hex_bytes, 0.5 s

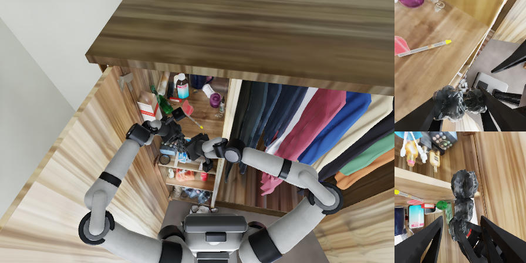R -51 781 437, -56 63 54, -75 -11 -66, 51. L -85 777 488, 60 75 28, 43 -2 -90, 42. Camera 860, -1 84 54, 100 2 0

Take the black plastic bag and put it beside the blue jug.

7E38539297D27CF7F26AF8008008008008008009B3
